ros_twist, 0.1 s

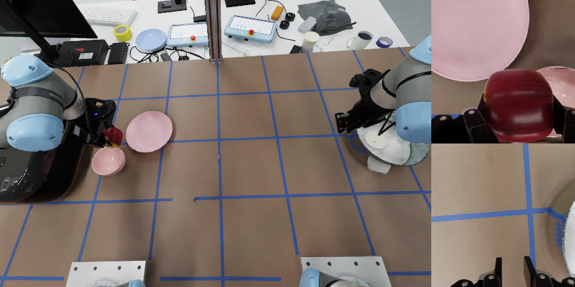R 507 -436 139, 3 -6 -100, -7 -100 6, 26. L 524 383 128, 0 0 -100, -100 4 0, 62. Camera 224 -14 694, 41 3 -91, -3 -100 -5

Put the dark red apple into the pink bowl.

right_twist: {linear: {x: -0.007, y: 0.295, z: -0.027}, angular: {x: 0.35, y: -0.12, z: -0.25}}
right_gripper: {position: 0.025}
left_twist: {linear: {x: -0.085, y: 0.044, z: -0.010}, angular: {x: 0.00, y: 0.00, z: 0.00}}
left_gripper: {position: 0.021}
